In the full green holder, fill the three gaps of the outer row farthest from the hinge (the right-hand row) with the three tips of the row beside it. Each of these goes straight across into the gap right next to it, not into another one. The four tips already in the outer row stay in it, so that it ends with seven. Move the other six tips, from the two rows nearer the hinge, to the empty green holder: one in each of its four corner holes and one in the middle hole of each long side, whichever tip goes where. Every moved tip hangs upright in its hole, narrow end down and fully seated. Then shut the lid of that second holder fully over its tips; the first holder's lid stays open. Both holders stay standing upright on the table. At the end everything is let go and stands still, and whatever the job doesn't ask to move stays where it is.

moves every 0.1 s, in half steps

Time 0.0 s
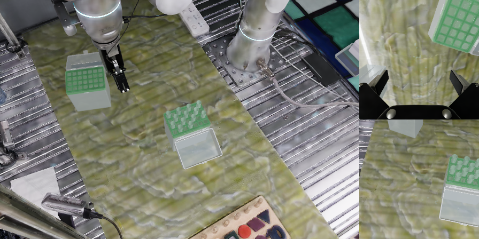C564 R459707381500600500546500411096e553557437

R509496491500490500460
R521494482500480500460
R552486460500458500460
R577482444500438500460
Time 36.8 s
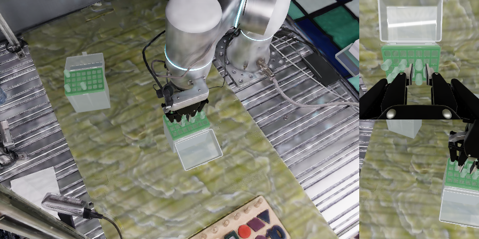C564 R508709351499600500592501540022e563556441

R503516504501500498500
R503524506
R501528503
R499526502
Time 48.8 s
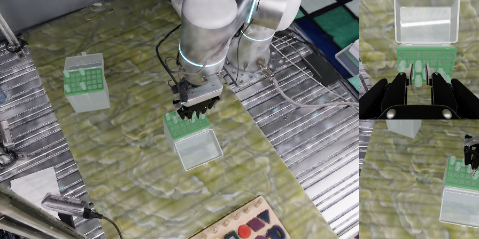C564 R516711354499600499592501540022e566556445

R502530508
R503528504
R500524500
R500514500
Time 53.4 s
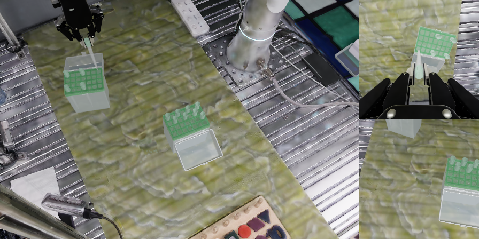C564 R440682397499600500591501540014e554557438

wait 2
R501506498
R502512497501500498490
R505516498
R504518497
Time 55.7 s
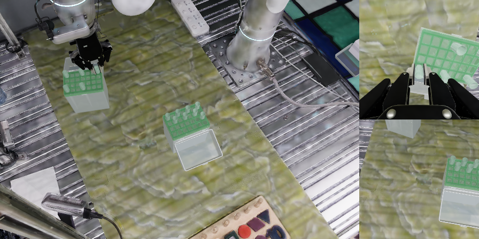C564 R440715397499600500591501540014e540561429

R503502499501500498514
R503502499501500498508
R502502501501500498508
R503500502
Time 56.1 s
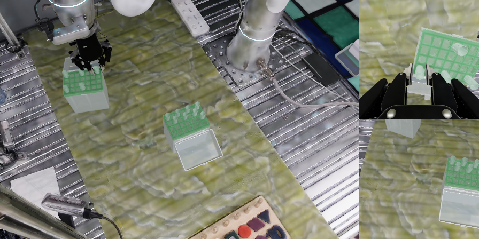C564 R440716397499600500591501540022e540561429

hold
hold
hold
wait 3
R497486498499500502500
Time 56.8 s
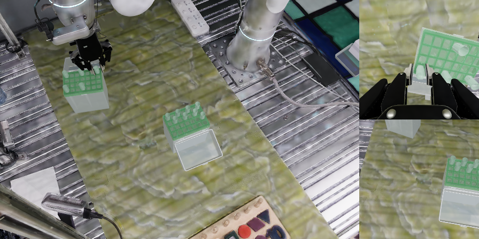C564 R440715397500600500591500540022e540561429

R492472493
R497444494
R502424492
R546438471
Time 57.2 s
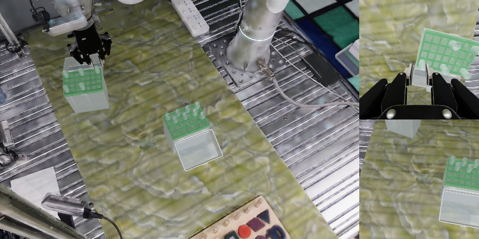C564 R442706397500600500592500539022e546559433

R591464452
R630492440
R634500440501494498500
R629502437
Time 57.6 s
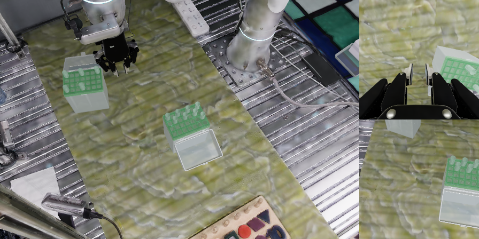C564 R464703386500600500593500538022e559556441

R627500436500494500500
R629502437501494503500
R628502434499494502500
R630502435499492502500
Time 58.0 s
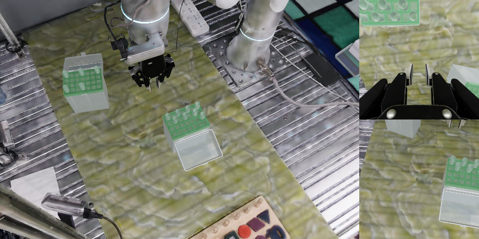C564 R486703375500600500593500538022e568556448

R627500436499494502500
R629500437499494502500
R631502438500494500500
R615514450503494499500
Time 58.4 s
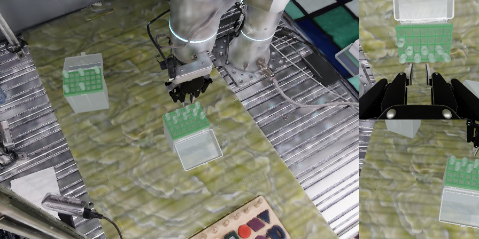C564 R513703362499600500593501537022e573557454

R598524461503494499500
R557530477
R524532486497494501500
R506522494
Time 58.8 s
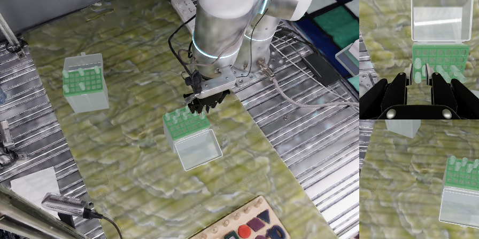C564 R523708357499600500592501540022e572556453

R503512502
R501504498
R500500496
R500500496
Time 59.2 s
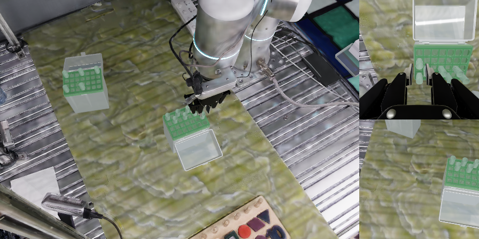C564 R523709358499600500592501540022e571556452

hold
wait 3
R501510503503500499500
R503518504
R503524504
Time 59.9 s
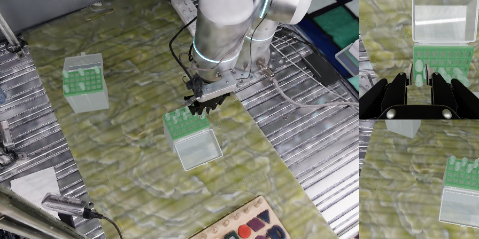C564 R523710357499600500592500540022e570556451

R503528504
R501526503
R502522501
R500512500
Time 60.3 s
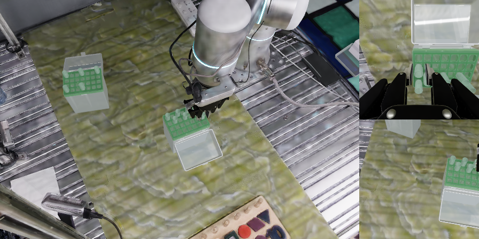C564 R523715357499600501592500540022e568556447

R502506501
hold
hold
hold
R500500500497500501478
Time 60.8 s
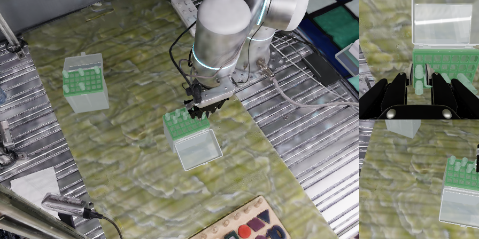C564 R523716357499600500592500540022e567556447

R500500500497500501478
R500500504500500500480
R499498502500500500486
R500498500500500500486
R499500502500500500486
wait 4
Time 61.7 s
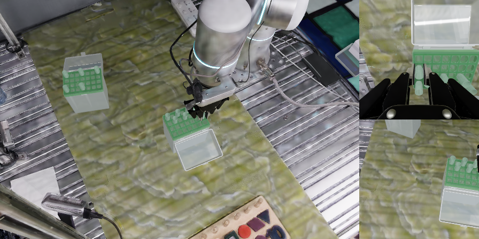C564 R523716357499600500591501540014e568556447

R498484495
R498468487496500503490
R495442481494500503490
R496428486
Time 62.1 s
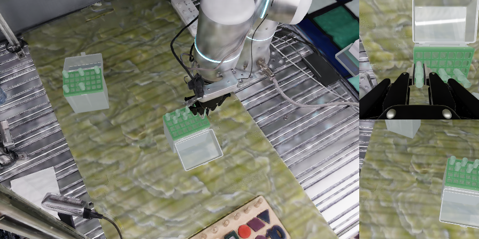C564 R523711357499600500591501540014e570556451

R494418485
R494416485
R494416485
R493416484
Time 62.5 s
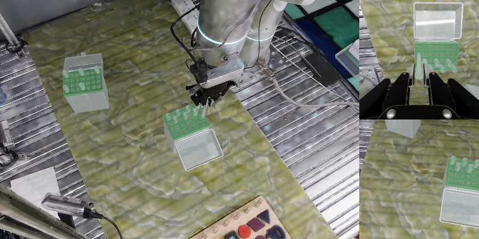C564 R523695357499600500591501541014e577558460

R494402485
R496390486
R472394496496502500490
R453408510498502499490
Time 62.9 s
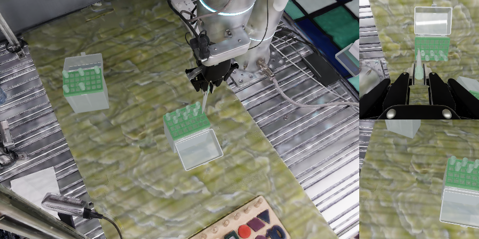C564 R521677358500600500591500541014e580559464

R408450529
R376484538498502499490
R358506549
R353508546500506500490
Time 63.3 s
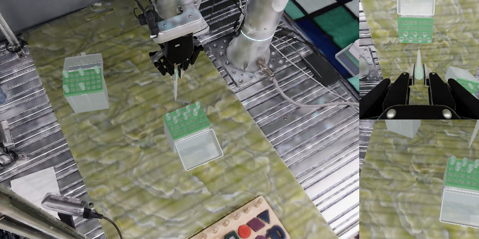C564 R499673366500600500591500543014e578558459

R353504542499506502490
R353504542500506500490
R350504542
R346504542499506502490
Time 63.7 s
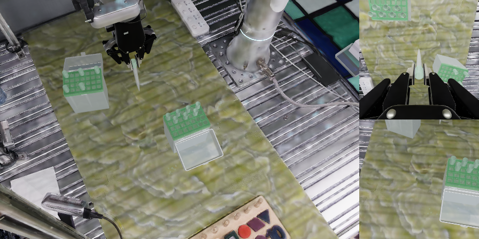C564 R471674374500600500591500542014e568556449

R348504546
R352506548
R378522537
R405538527502504501490
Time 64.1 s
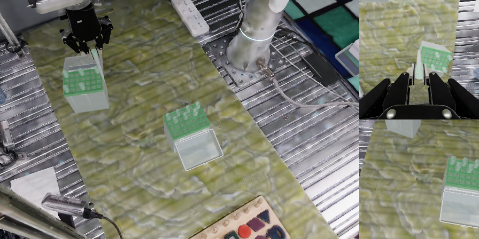C564 R446676383499600500591501541014e556557438

R450542511
R475538500
R491522495
R497510498
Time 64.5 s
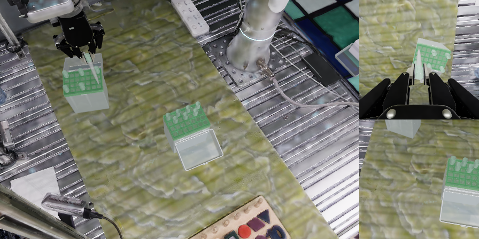C564 R442682384500600501591500541014e551558434

R497502498
R497502498
R497502498
R495500497
R497500498
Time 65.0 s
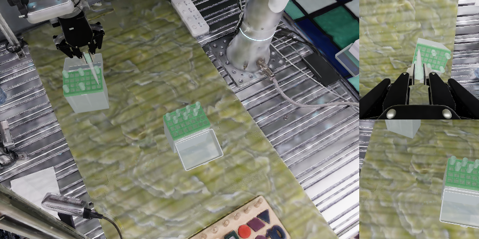C564 R442682384500600501591500541014e551558434

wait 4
R501506498
R503512499
R506518501
R505520503
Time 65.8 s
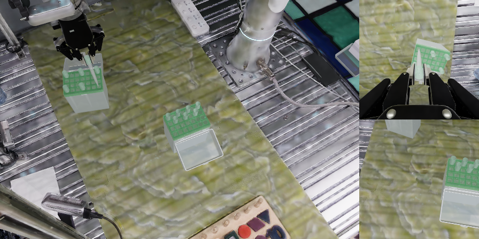C564 R442684383499600500591501541014e550558434

R506524506
R508528507
R509548508502502497490
R510568506
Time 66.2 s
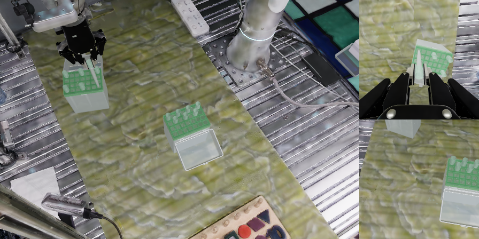C564 R442688383499600500591501540014e549558433

R511582509
R513586510
R509584508
R509584505
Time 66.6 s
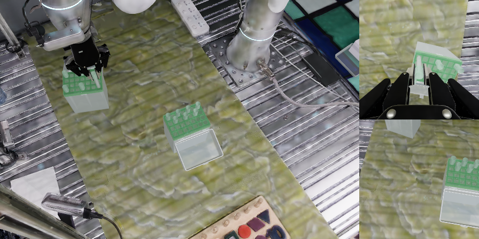C564 R442705383499600500592501540014e544560428

R507568504
R507554504501500498490
R502536501
R502528501500500500490
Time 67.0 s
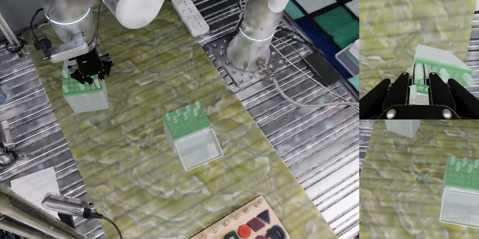C564 R441714383499600500592501540014e539562425

R502516501
R503506502
hold
hold
hold
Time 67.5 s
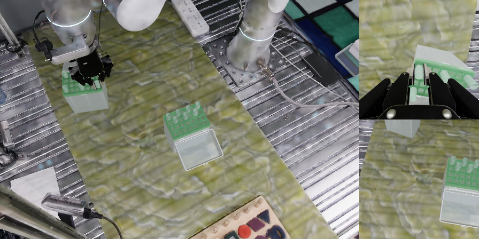C564 R442715383499600500592501540014e539562425

R502502501500500500514
R502502501500500500508
R502500501500500500508
hold
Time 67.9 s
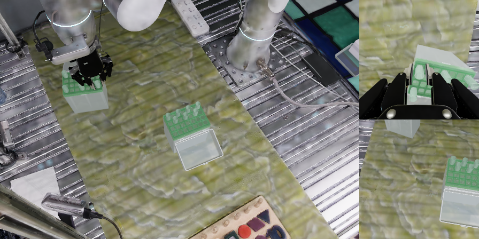C564 R442716383499600500592501540022e539562425

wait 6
R495486497
R492472493496500503500
R498444495
R510424499
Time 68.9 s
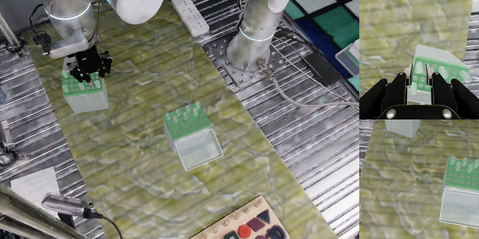C564 R442709383499600499592501540022e543560428

R557440484501500498500
R602464470
R640492459502494497500
R649502459504494497500
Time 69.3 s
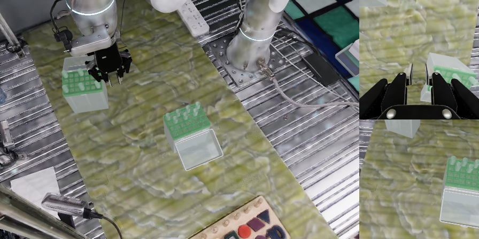C564 R461702377499600499593501538022e555557436

R644504459
R643504458500494500500
R638502458499494502500
R640502459502494501500
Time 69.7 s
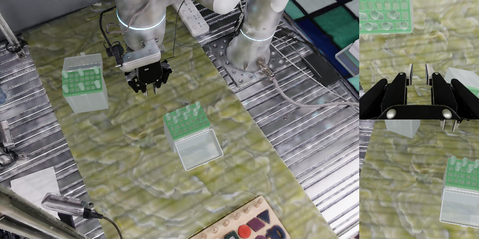C564 R487703369499600500593501538022e566556446

R643502458502492501500
R644504459500492500500
R627516470503494499500
R606524479503494499500
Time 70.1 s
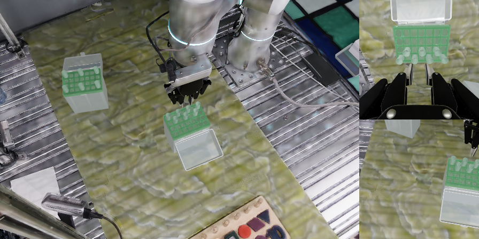C564 R512704362499600500592501539022e572556453

R563530485
R525530491
R507522499
R505512503
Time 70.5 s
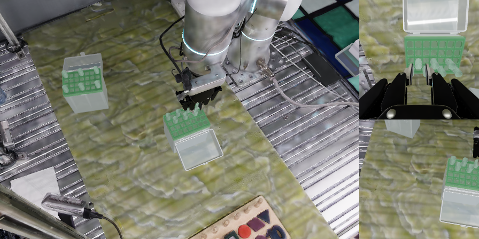C564 R517709360499600500592500540022e571556452

R503504499
hold
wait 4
R501508503
R502516505
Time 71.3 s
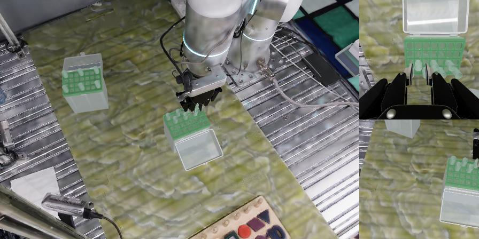C564 R518710360499600500591501541022e570556451

R504526509
R503530506
R503528504
R501524503
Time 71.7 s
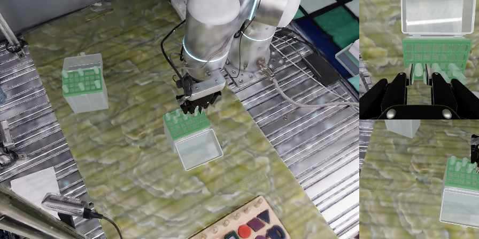C564 R518714360499600500591501541022e568556448

R501514503
R501506503
hold
hold
hold
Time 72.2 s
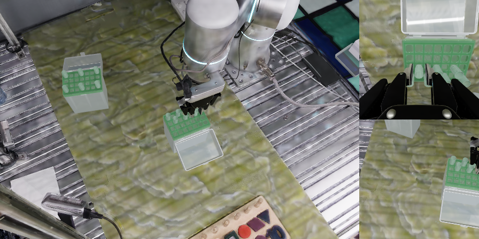C564 R518715360499600501591500541022e567556447

R500500500500500500478
R500500500500500500478
R500500500500500500479
R500500500500500500486
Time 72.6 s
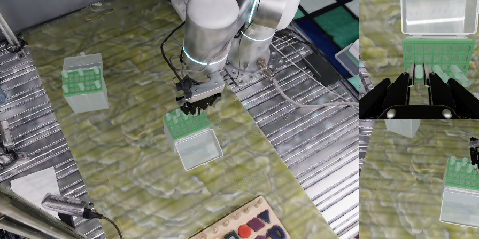C564 R518715360499600501591500541014e567556447

R500500500500500500486
R500500500500500500486
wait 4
R498486495497500501490
R497472489496500503490
R494448490496526503490
R497434494497552501490
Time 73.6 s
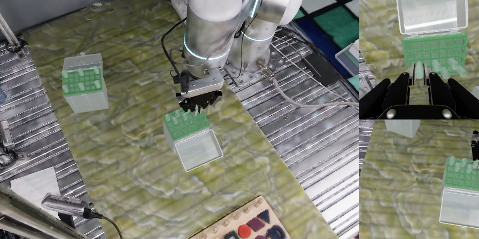C564 R518710359499600500596501527014e570556451

R495424493496574500490
R495422493496590500490
R494422494496592500490
R494424494497592501490
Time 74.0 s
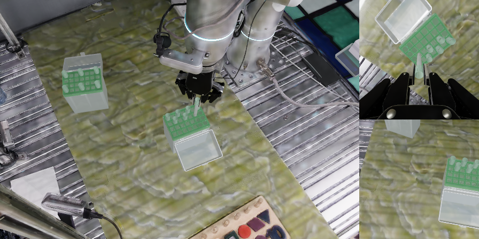C564 R518696359499600500591501459014e577558458

R495426497498592499490
R497426496498592499490
R494436506498578499490
R493448512498560499490
